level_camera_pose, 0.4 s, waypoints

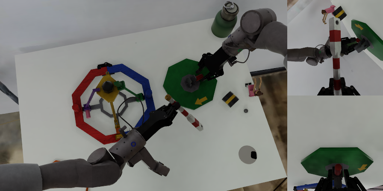R 197 920 377, -47 84 -26, 47 0 -88, 25. L 89 818 238, 72 11 68, -48 80 37, 14. Camera 960, 0 95 31, 100 0 0
R549730344453584474547500412025 L522704310572511568452580537014

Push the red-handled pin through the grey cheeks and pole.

R547734343453584474547500412026 L522705310572511568452580537000
